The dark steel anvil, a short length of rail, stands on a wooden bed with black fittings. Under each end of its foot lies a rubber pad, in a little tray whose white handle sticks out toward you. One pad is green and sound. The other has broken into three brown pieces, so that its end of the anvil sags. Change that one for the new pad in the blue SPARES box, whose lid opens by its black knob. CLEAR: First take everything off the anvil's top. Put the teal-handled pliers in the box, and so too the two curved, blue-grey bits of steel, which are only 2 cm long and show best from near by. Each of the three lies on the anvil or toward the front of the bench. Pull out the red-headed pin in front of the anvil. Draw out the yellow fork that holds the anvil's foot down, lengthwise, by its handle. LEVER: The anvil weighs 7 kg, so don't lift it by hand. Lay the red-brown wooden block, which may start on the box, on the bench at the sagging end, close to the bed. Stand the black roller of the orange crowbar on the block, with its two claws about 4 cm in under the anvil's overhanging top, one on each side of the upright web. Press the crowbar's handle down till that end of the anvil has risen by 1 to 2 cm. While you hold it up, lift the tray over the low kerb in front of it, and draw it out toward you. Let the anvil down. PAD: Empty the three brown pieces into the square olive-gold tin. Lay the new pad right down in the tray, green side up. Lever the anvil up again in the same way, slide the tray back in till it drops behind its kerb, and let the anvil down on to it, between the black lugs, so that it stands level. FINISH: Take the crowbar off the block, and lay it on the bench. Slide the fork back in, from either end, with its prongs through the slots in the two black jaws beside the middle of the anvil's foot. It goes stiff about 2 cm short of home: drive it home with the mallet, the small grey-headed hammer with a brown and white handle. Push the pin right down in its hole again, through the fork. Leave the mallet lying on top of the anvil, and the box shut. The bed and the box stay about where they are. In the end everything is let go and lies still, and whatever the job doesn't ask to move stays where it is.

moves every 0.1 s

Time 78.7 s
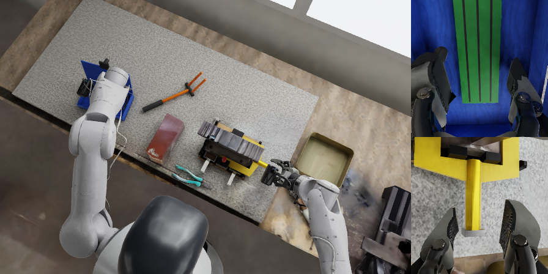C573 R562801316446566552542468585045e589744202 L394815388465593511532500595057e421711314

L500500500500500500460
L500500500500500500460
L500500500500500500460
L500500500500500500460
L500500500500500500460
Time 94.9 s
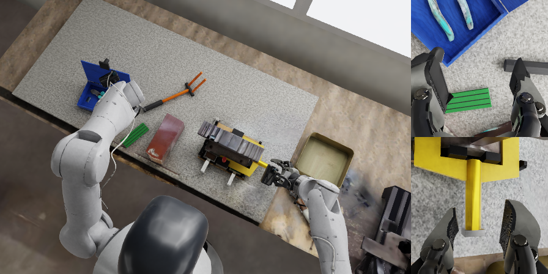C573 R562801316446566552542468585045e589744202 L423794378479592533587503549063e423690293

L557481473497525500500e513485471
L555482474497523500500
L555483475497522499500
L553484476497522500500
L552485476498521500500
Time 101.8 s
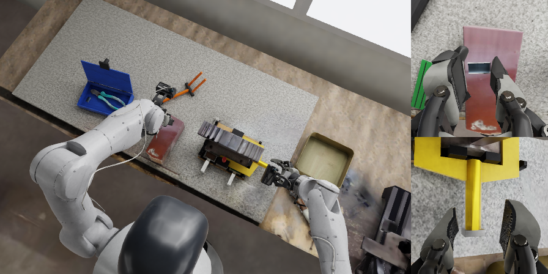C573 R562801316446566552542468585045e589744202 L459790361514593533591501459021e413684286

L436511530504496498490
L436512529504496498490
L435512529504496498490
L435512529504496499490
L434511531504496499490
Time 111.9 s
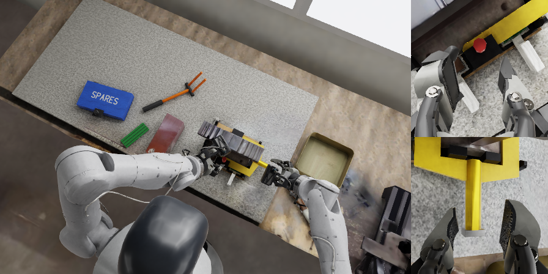C573 R562801316446566552542467585045e589745203 L513794318554577532551501414038e427686285

R490516505 L511515507
R487520505 L511518507
R488519505 L510516506
R490515506 L509513506
R493514506e498494511 L508511506
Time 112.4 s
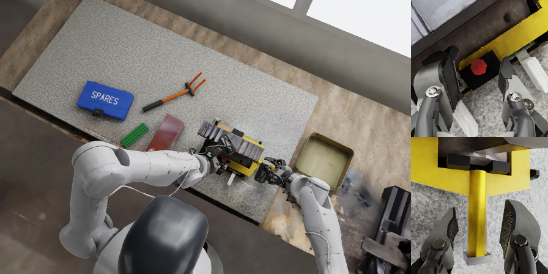C573 R557808319446566552542467585045e589746207 L518801321554577532551500414038e434690289

R496509503e498493507 L504507503
R500503500 L501503501
hold
hold
hold
hold
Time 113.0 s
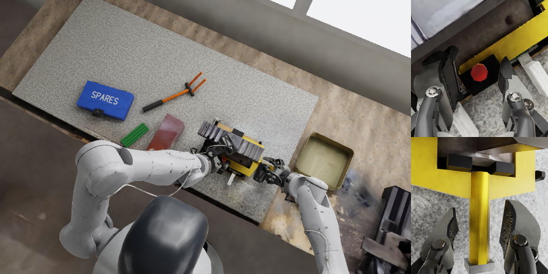C573 R557810320446566552542468585045e588744208 L519803321554577532551501414038e435691290

R500500500500501500460 L500500500501500500462
R500500500500501500460 L500500500501500500462
R499500500500500500468 L499500499500500500476
R499500500500500500479 L499500499499500500485
R500500500501500500479 L499500499500500500485
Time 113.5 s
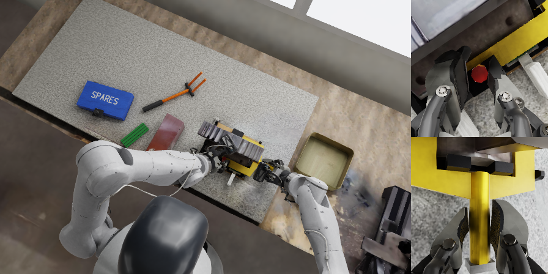C573 R557810320446566552542468585023e588744208 L519802322555577533551501414016e435691290

R500500500501500500479 L499500499500500500485
hold
hold
L499491500
L499483500
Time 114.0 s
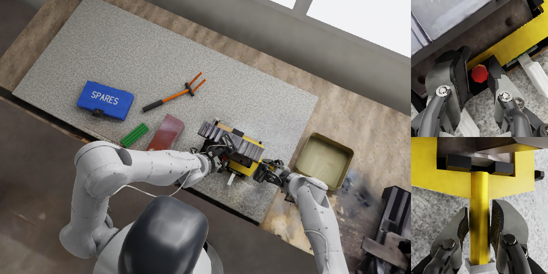C573 R557810320446566553542467584023e588744208 L519800322554577533551501414016e435691289

L500479500
L500479499
Re499494502 L500487499
Re499494502 L501494499
hold
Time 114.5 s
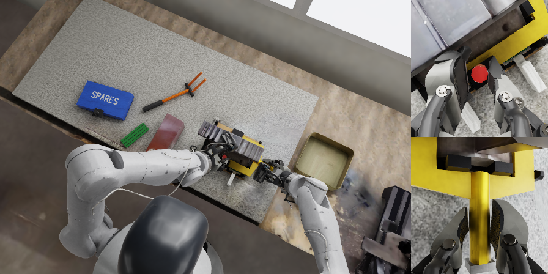C573 R557810320446565553542467584023e588743208 L519794322554577533551502414016e431688287

hold
hold
R505500497
R510501494
R515501492499500500490
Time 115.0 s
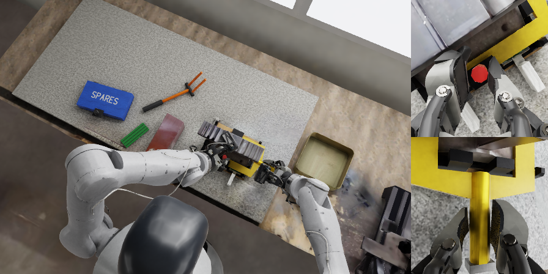C573 R558810319445565552541467585023e588743207 L519794321554577533551501414016e431688286

R517502492
R522502491
R525502490
R530502488e500496492
R531501486e500495492
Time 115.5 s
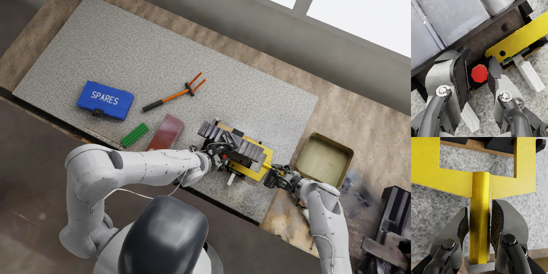C573 R567810314445566552541467585023e589743204 L519794321554577533551501414016e431688286

R529492487
R525482490501501498490
R522472492504501498490
R523469491506502498490
R532475486506503498490
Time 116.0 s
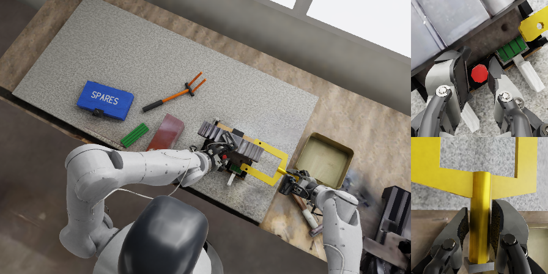C573 R579801308448566555541463583022e589741197 L519794321554577533551501414016e431688286

R539483482506504498490e498499477
R542491503504508499490e499492500
R538495524501510500490
R522499547499511501490
R512505560497512502490
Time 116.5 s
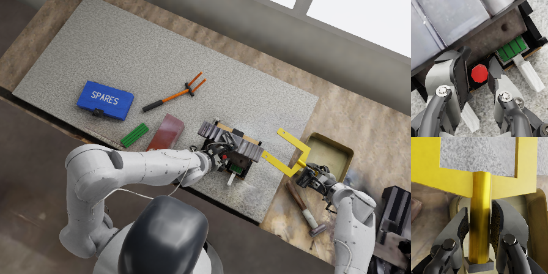C573 R596798317459564565555461574022e587738203 L519794321554577533551501414016e431688287

R490509563496510502490 L500502500
R476512562496509501490 L500504500
R464514560497508502490e483497553 L500505499
R462513560497509503490e479500553 L499506499
R469517544497506502490 L499504500
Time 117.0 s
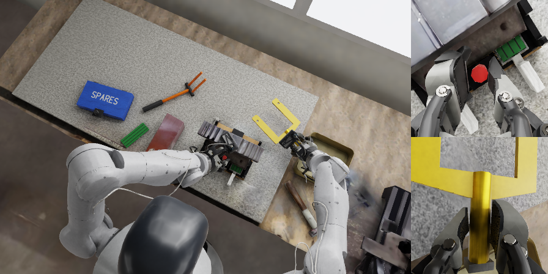C573 R586804347469566568569467564022e581738228 L519795321555577533551501414016e431688287

R477519530498503501490 L499503500
R490520514
R495519506
R498518502
R499518501
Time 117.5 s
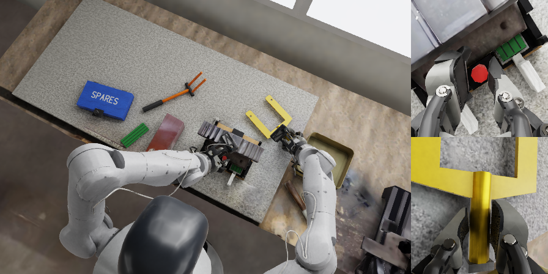C573 R582813352470567568571468563022e578742236 L519796321555577533551501414016e432688287

R499511500
R500504499
hold
hold
L500502501
L500504501
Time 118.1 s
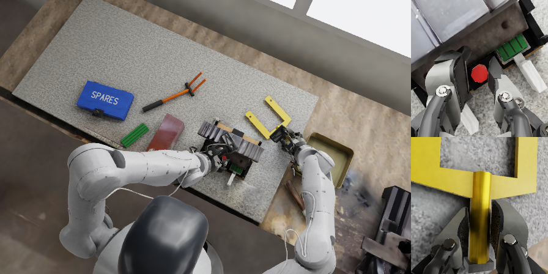C573 R581815352470567568571468563022e577743237 L519797321554577533551501414016e432689287

L501505501
L501505500
L500505500
L500506499
L500504499
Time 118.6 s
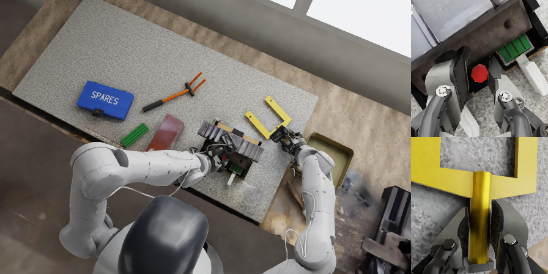C573 R581815352470567568571468563022e578743237 L519799322555577533551501414016e433690288

L500504499
L500505499
L500507499
L501505499
L500504499
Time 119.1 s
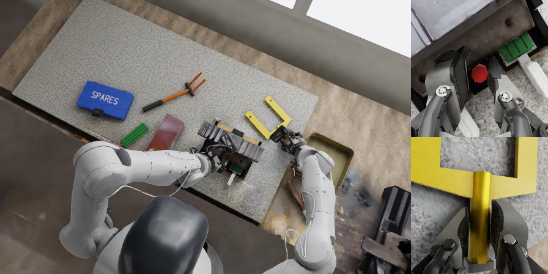C573 R581815352470567568571468563022e578743237 L519801322555577533551501414016e435691289

L500505499
L500506499
L500504499
L500502499
hold
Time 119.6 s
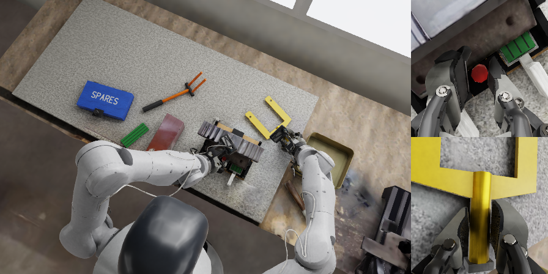C573 R581815352470567568571468563022e578743237 L519802322555577533551501414016e435691290

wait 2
R500502500500500500520 L500501499500501500540
R500503500500500500520 L500500499500501500540
R500503500500500500518 L493490495499500500536
R500505498499500499505 L485479491500500500515
R499490498 L471477499497495503500
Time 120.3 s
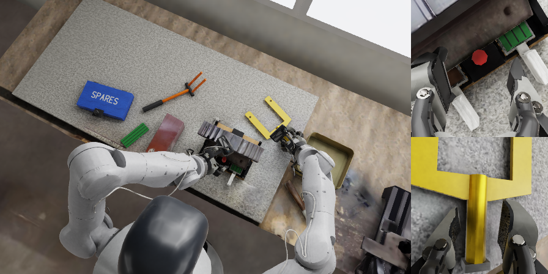C573 R581814353470566568571468563041e578742236 L514799319553579532551501414057e430688288

R499475498 L460483508494491506500
R491453496 L451489521491487508500
R484438494502502500500 L445495526489485509500
R472432491502502501500 L443497530488483510500
R466433487502502501500 L444497531489483510500
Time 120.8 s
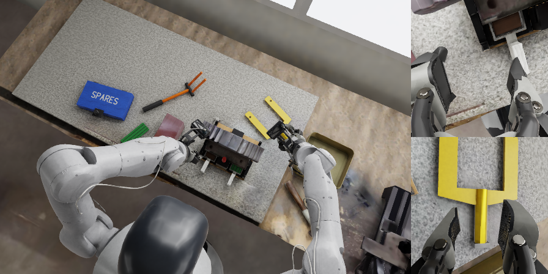C573 R573793348471568567573470562042e579730228 L487797329530592526570497429057e417684286

R457443483502506502500 L446497531489483510500
R452452479501509503500 L445498530489484510500
R446468474499511504500 L452498527490486509500
R446476475500514505500 L458499524492487507500
R441487472499519507500 L470499518494491505500
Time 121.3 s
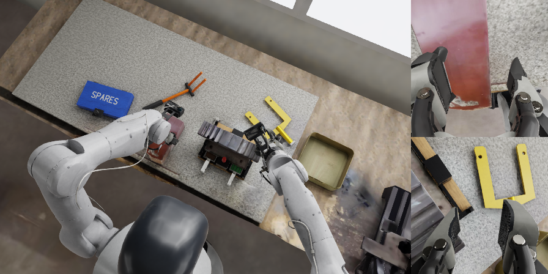C573 R550777337483567572588476542042e578719218 L463797341509599513586499449057e412685288

R438492470498523508500 L478499513496493504500
R436501469497523507500 L490499507498497502500
R437506470497523507500 L497499503
R438517471497524508500
R438525472497525508500
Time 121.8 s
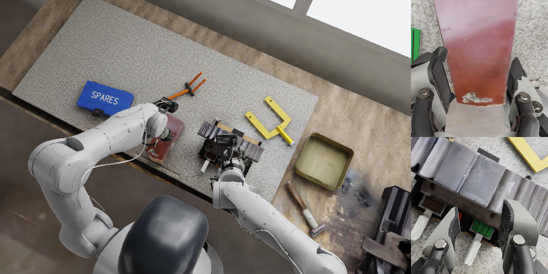C573 R522780322506570572600493498042e570713227 L459797343505599511588500452057e412686289

R440539473496522508500e425453542
R449544474497528505500e410456545
R453553471496532504500e403467548
R456560468496534503500e392474547
R466555471496532500500e396479538
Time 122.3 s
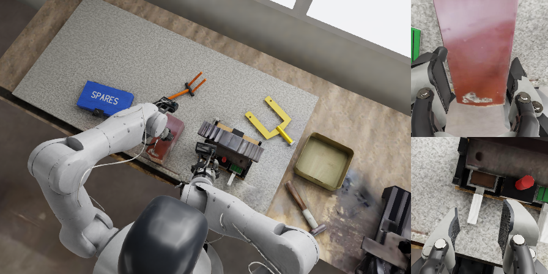C573 R500794314511575565597508475042e549704240 L459797344506599511588500452057e412686289

R476548474497528498500e405486529
R488533481499521496500e430492518
R497516490500511495500e459497509
R500503499501502496500
R502498503
